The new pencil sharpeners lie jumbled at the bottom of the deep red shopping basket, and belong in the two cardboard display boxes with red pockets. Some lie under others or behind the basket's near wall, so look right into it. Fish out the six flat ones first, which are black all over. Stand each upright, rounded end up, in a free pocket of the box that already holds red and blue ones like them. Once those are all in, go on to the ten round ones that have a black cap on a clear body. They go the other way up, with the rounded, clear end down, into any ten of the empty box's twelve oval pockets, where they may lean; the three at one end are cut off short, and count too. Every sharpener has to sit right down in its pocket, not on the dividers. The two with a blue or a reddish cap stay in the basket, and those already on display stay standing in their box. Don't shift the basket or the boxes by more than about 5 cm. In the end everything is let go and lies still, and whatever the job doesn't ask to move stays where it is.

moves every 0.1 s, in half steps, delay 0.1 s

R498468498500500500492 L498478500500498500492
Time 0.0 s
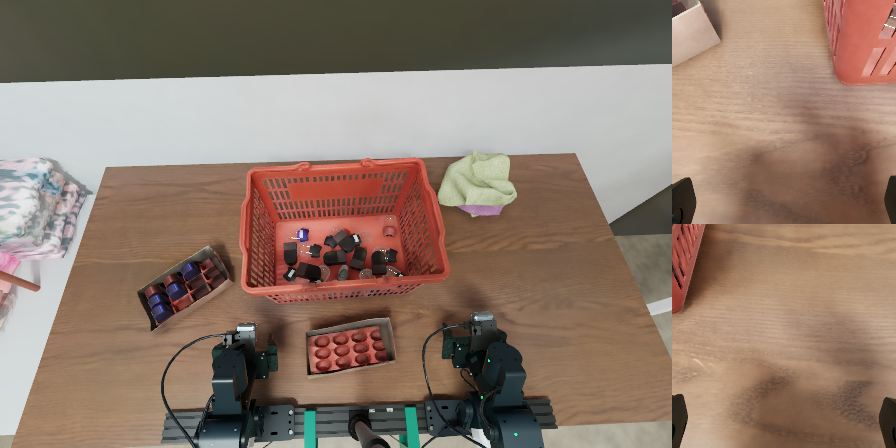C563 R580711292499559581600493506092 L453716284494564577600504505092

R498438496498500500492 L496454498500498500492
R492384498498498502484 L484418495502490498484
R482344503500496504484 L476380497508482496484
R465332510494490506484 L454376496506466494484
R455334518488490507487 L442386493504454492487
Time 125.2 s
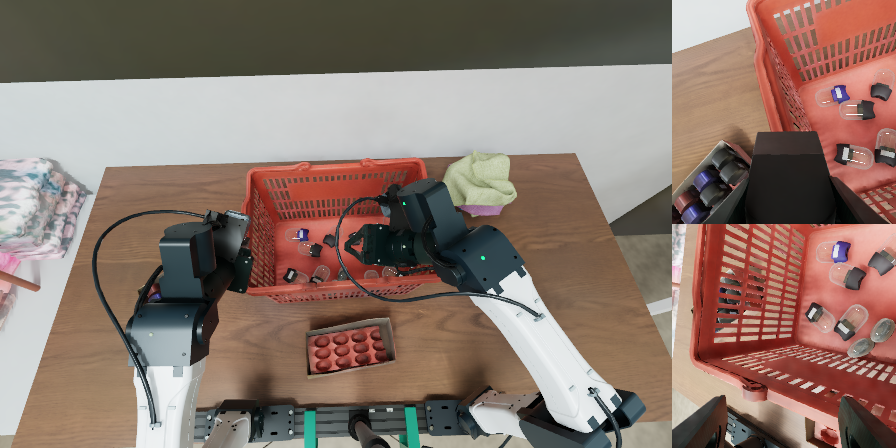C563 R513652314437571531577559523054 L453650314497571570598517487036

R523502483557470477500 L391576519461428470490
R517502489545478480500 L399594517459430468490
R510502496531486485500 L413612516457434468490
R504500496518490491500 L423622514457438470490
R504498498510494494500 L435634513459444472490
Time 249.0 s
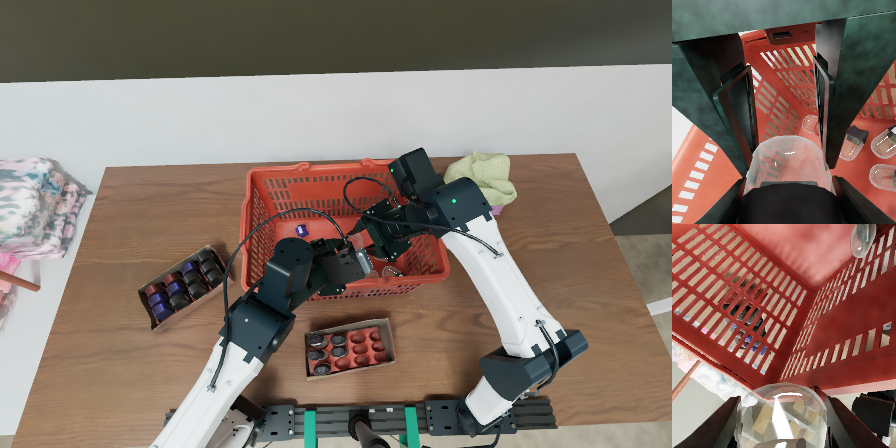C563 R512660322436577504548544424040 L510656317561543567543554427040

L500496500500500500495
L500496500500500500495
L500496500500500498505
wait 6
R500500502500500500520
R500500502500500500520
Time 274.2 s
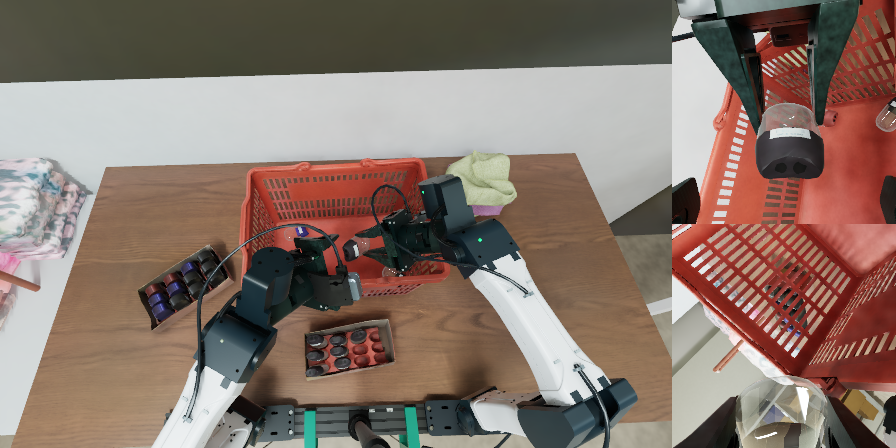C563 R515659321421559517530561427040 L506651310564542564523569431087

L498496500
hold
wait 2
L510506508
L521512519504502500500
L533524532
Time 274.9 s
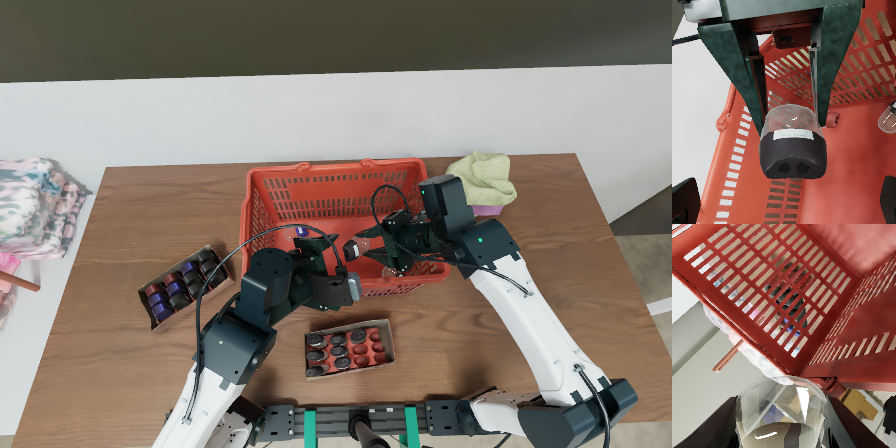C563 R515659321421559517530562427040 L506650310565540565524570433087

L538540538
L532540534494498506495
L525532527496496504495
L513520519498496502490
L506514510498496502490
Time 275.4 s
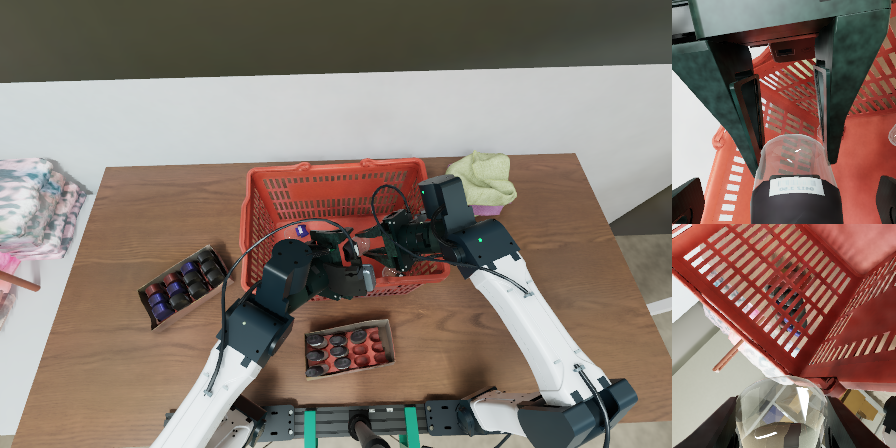C563 R515659321421559517530562427040 L513653315566539564522571433082

L504514506496498504490
L504514506496498502490
L504512506498498502490
L504512506498498502490
L504510504498498502490
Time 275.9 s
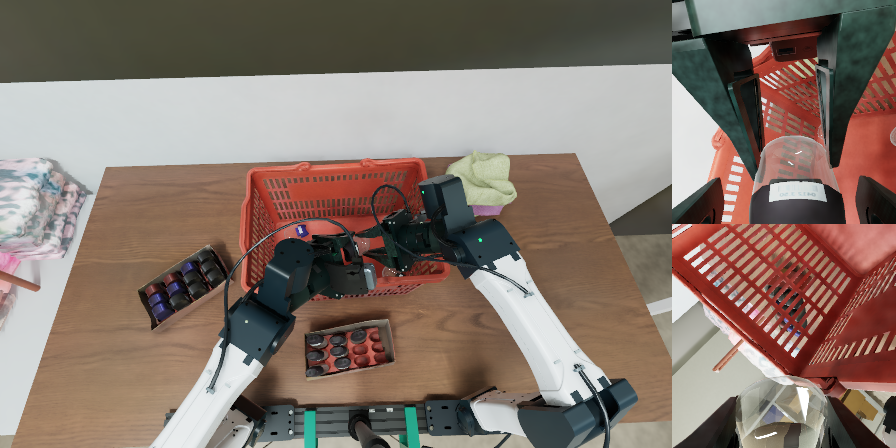C563 R515659321421559517530562427040 L513654316565540564523571433063

L502508504498500502490
L500504502500500502490
L500502502500500500490
L498500500500500500490
L500500500500500500490
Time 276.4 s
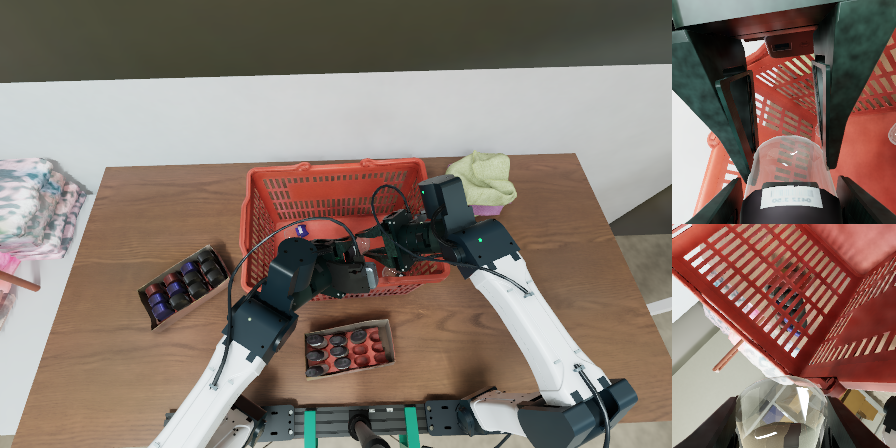C563 R515659321421559517530562427040 L513655316565541564522570433044

L500500500500500500490
L498498500500500500490
L498498500500500500495
L498498500500500500495
L498498500500500500495
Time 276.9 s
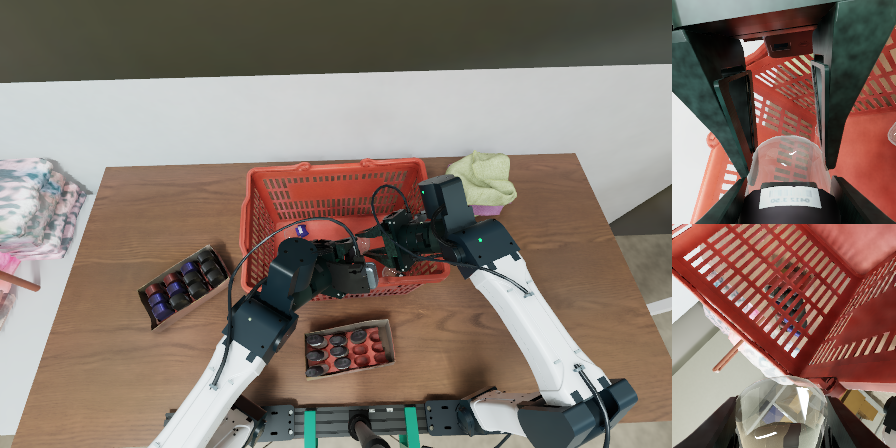C563 R515659321421559518530562427040 L513655316565541564522570432040

L498498500500500500505
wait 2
R500500502500500500519
R500498502500500500519
R500498502500500500511
R500498502
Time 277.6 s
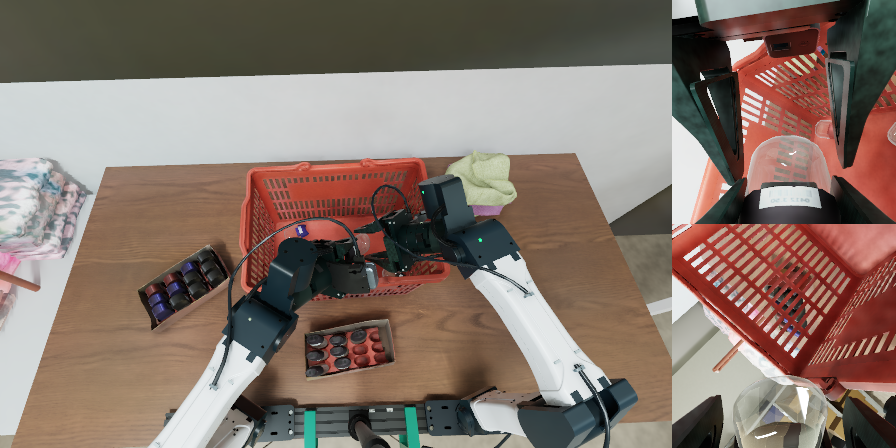C563 R515659321421559517530562427058 L513655316565541564522570432040

hold
hold
R524488501506496494500 L489490473502504508500
R550478498511494486500 L478484447501510514500
R557496517527476469500 L486476415507526532500
R554522537544458454500 L503464396514544545500
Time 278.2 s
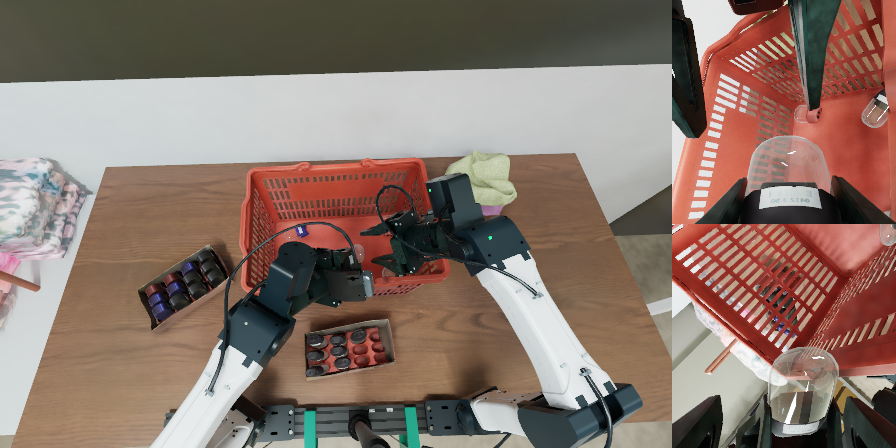C563 R520656318424563515535560428059 L510660310562551559515566426040

R540562552551442440500 L521482397519560555500
R535592558549432434500 L524506409523566561500
R532600554547424432500 L525538429523570563500
R532600550543418434500 L525558445523572565500
R528602539539412436500 L522578457521572565500
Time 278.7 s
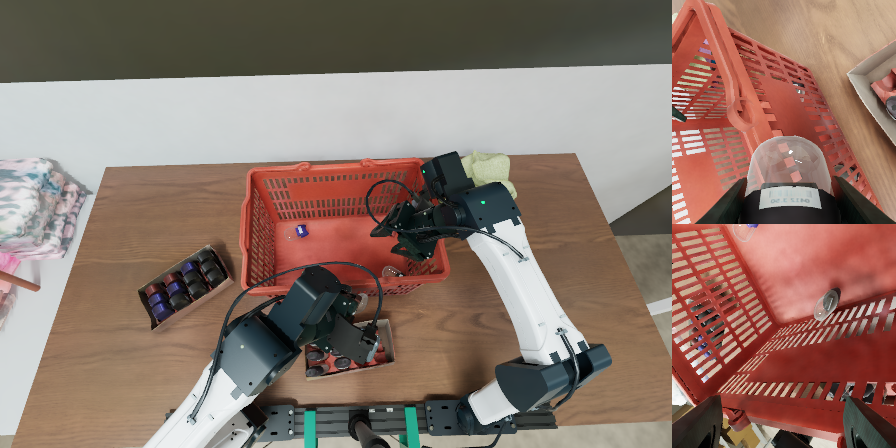C563 R527666325444583508575554463059 L513664288556575535460562432040

R524604533533408437500 L522586463519574563500
R527608527525406441500 L519596469517576561500
R529610525521404443500 L515610471515576561500
R529614521515402445500 L507620474512566553500
R529616515508400446500 L501624476508558546500
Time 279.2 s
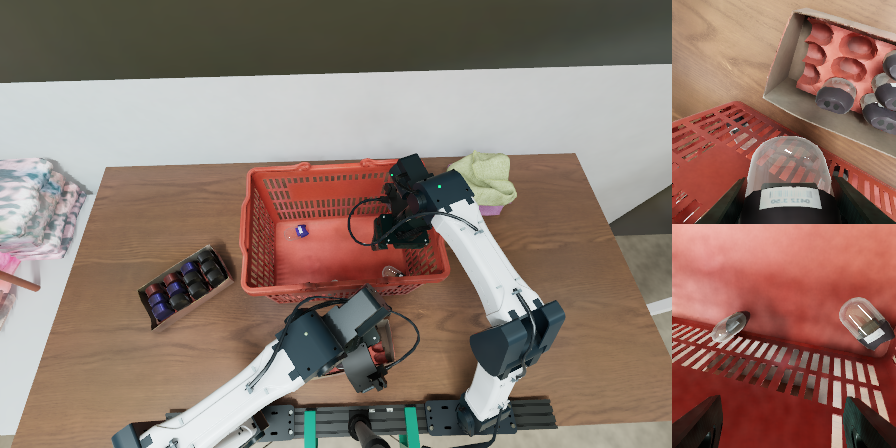C563 R531684329473596500594526521059 L518684280533592519414538466040

R532622511502400448500 L501600488507540528500
R534630510496400448500 L500578492505526518500
R534636506492412454500 L498546496504514508500
R534640502490422459500 L498526496500510506500
R530620495489446469500 L500514496500506504500
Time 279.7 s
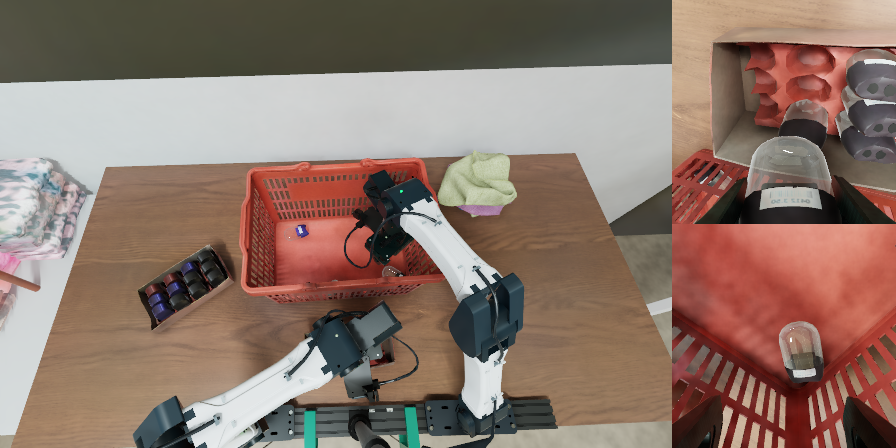C563 R535706332503600495567502574059 L517699278522596516404524485040

R529600489491464478500 L500512496500506502500
R521568489493480484500 L500512496
R515546487493488488500 L500512496
R509534488492494490500 L500508496
R507534488492496490500 L502506496
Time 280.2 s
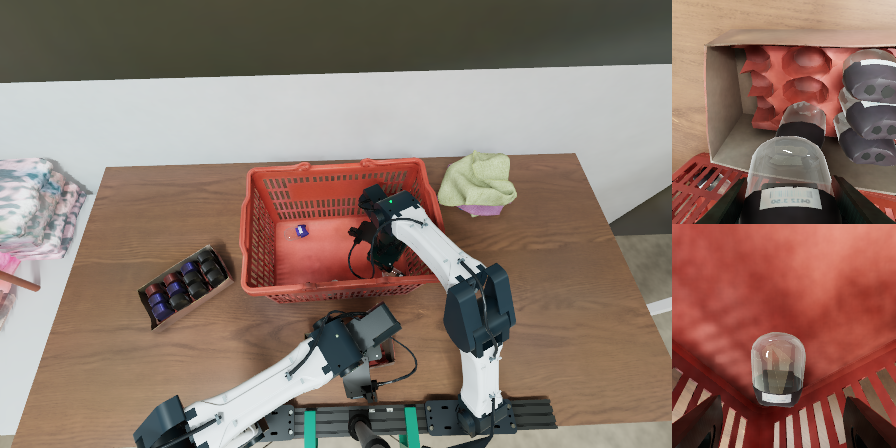C563 R537714332510599495555499583059 L517700278522596516404524486040

R507534488492498492500 L502504498
R507534488492498492500
R507530488494500494500
R504518492496500496500
R502508496
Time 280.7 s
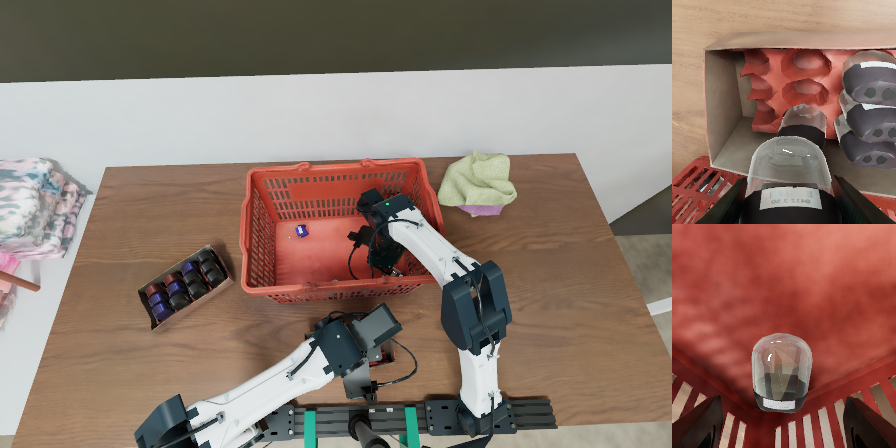C563 R538718331513599492554500584059 L517701277521596515404523487040

hold
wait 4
R504520502498502496500 L502504496496502500500
R508540504496506490500 L502508492494502502500
R512558499491504486500 L504522492490502506500
R514562493487504485500 L506532492490502508500
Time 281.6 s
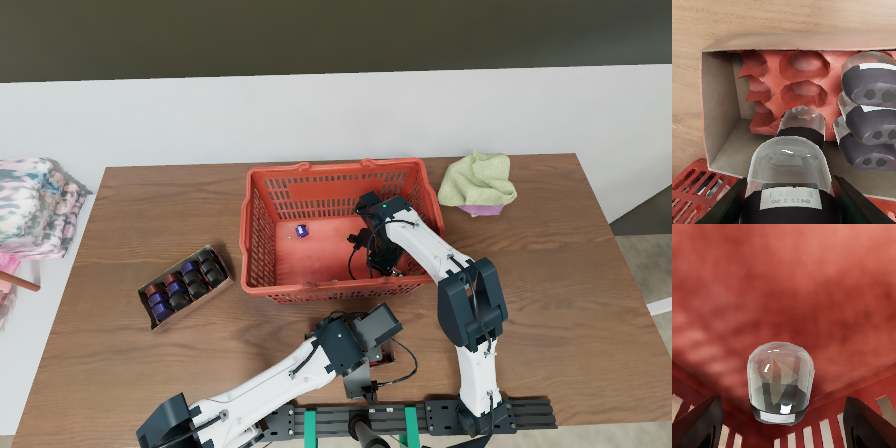C563 R539724330517598489555500584059 L517702277519597514403521487040

R510546494490502490500 L506544494487502511500
R508530496494502494500 L508548496487502511500
R504512500 L508548496487502511500
L508544496490502510500
L506534496490500508500
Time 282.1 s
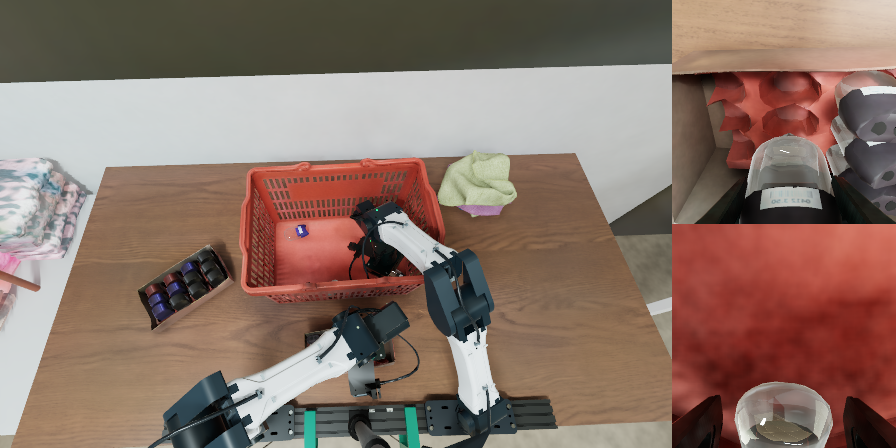C563 R541731329522596483555502584059 L518712278510599508402511486040

L506528496492500506500
L506524496492500504500
L508522496494500502500
R502500500500502500495 L508522496494500502500
R500500500500502500495 L506522496494500504500
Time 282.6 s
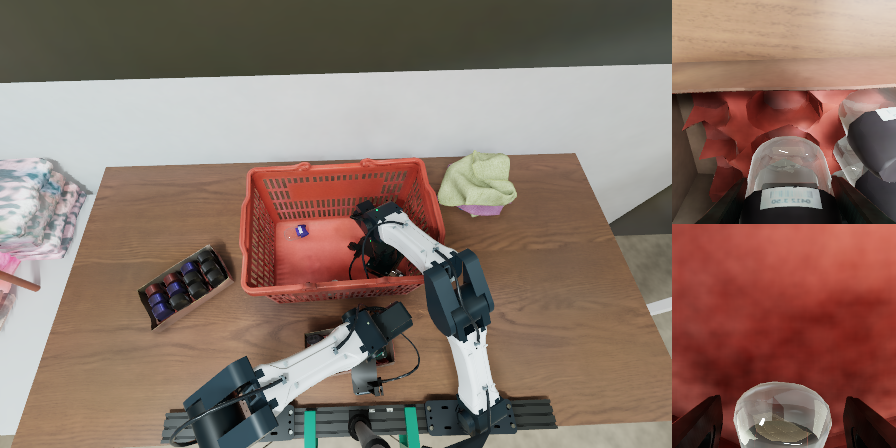C563 R541731329522596484555502583058 L519718278505600505401506486040

R500500500500500500490 L504520494494500504500
R500500502500500500490 L504514496
R500500502500500500490 L504506496
R500500502500500500490 L504502496
R500498502500500500490 L502502496
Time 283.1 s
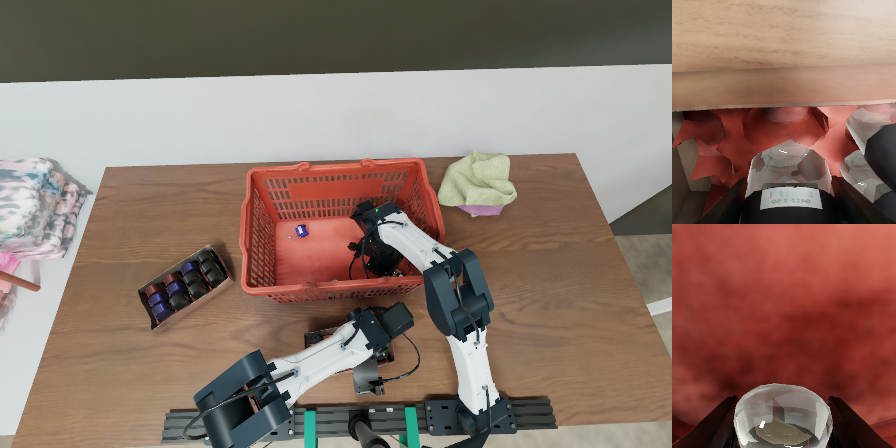C563 R541731329522596483556502583042 L519721278503600503401503486040

R500498502502500500490 L502500496
R500498502502500500495 L502502496
R500498502500500500495 L502500496
R500498502500500500495 L502500496
R500498502500500500505
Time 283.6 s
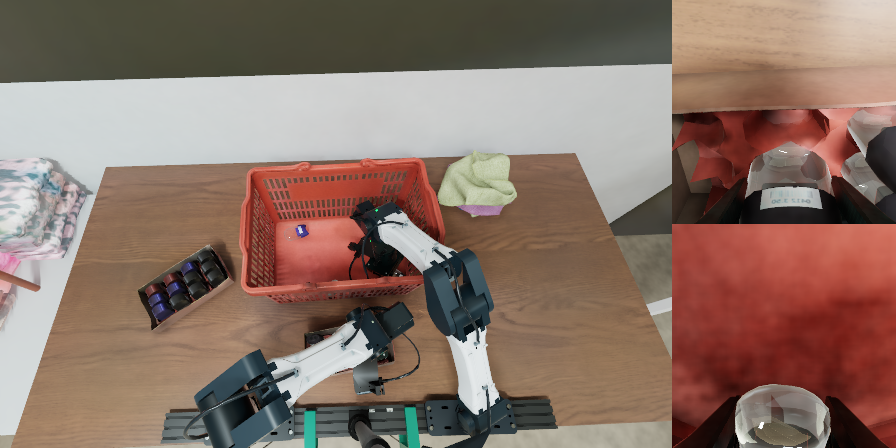C563 R541731329522596483556501583040 L519721278503600503401503486040

hold
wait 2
R498498504
R498498504
hold
hold
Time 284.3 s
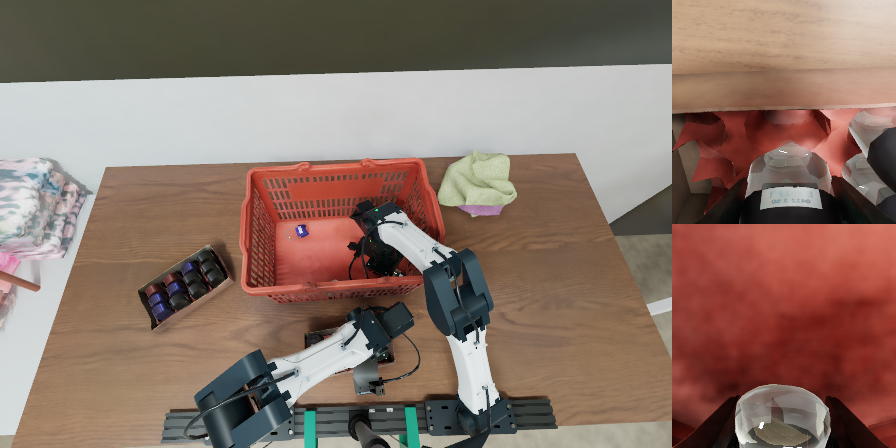C563 R541731329522596484556501583040 L519721277503600502401504486040

hold
hold
hold
R494470500502504502500 L500500500498500500514
R488442499502506504500 L500500500498500500506
R476404503505526514500
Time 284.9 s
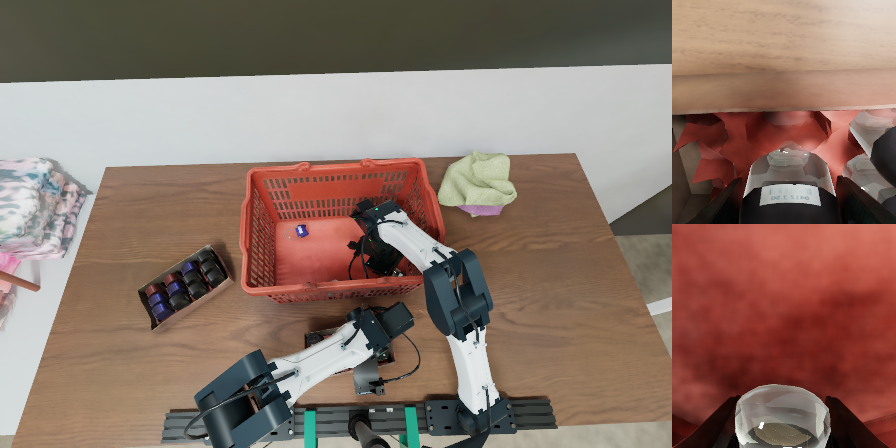C563 R541729329523596483556501583040 L519722277504600501401504486047

R464374508511544525500 L502498504
R457360510512568537500 L502474504
R455352512514584545500 L502452504
R459352512510594551500 L506418508504498496500
R462356508504598554500 L509394512506498492500
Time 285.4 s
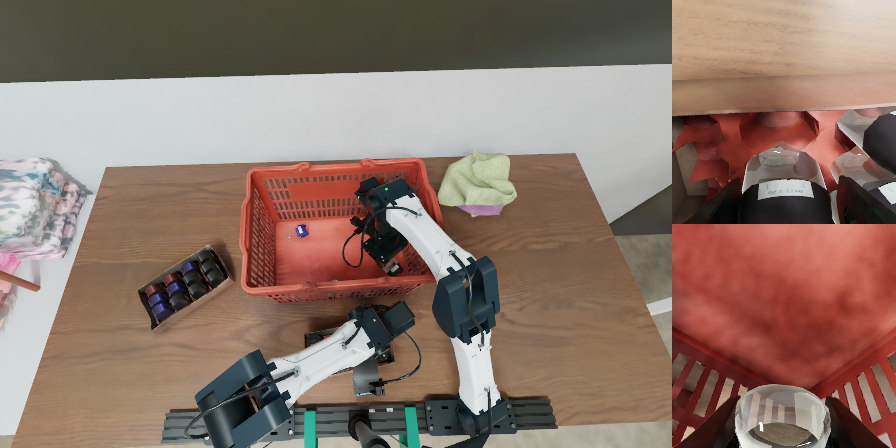C563 R535710332505598483579507561040 L518719276500600499401500486047

R460358502495598556500 L507372522521478475500
R458356496489596560500 L505360530534460460500
R459352488483594561500 L492366534538440450540
R461348480479592565500 L484380539537428446540
R464344460473586567500 L474400543531420443521
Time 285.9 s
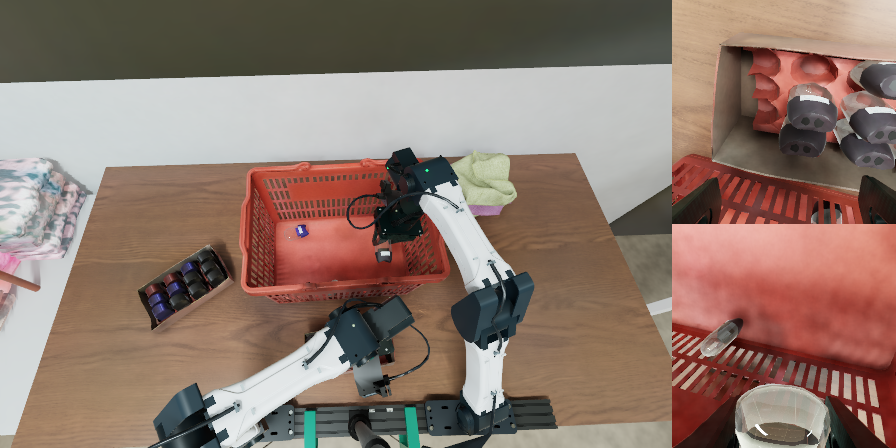C563 R530688335466594489594534506040 L520695278521597514407524472076

R467344442467582569500 L462418542525416443500
R464364420463568564500 L462422544519416439500
R462382404459556560500 L460422542515418435500
R462416408466536544500 L460424544511422430500
R466440420473522531500 L460426544507424426500
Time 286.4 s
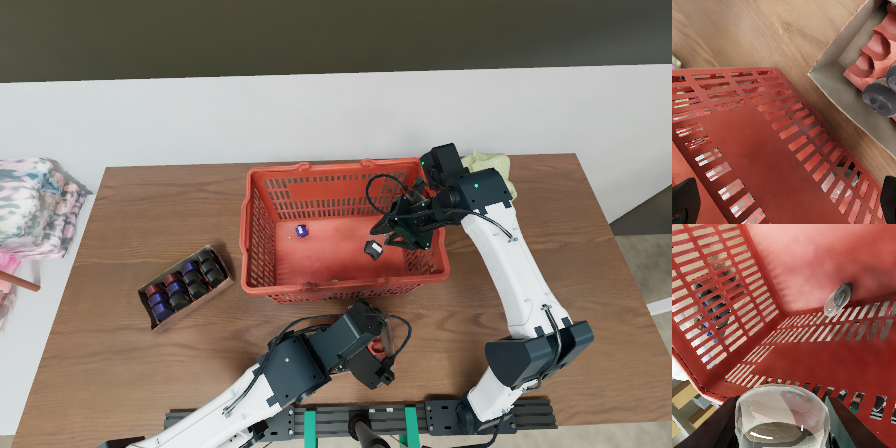C563 R525664326434575501568561459040 L519677284548576543447565445088

R475464445481510519500 L460428544504428422500
R482480463487504513500 L458430544500430420500
R491484476494502510500 L458434544496436418500
R493484478498500508500 L460434548496440414500
R493482478500498508500 L466444552494448418500
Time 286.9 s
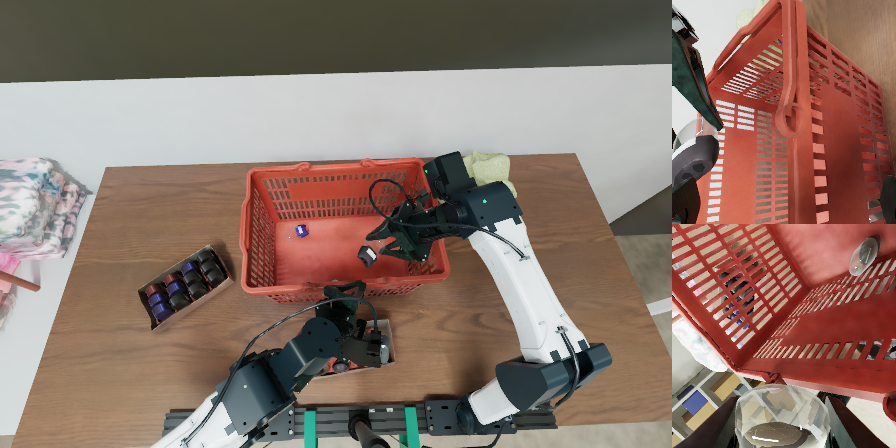C563 R522660321428570501559561447040 L516660292561541568512580441088

R493482478502496508500 L471454555492454424500
R495484482502496506500 L482478553491466446500
R497490488 L490496552492474466500
R498498494 L488510539491480484500
L485512525494484492500
